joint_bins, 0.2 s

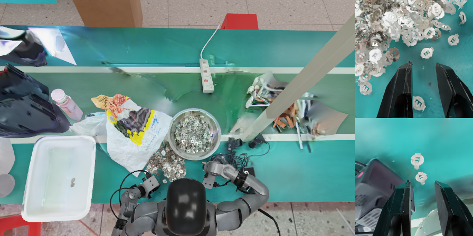R joints -39 -55 50 -27 -45 -17 78, 209 -112 49, 17 5 -98, 18 98 8, 24. L joints 39 35 9 -47 3 25 -48, 128 127 47, 43 -58 -69, -82 -58 -2, 25. Camera 26 46 1149, 37 0 -93, 4 -100 2

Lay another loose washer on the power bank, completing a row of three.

125 143 136 139 112 138 136 74 118 121 89 128 150 135 143 78
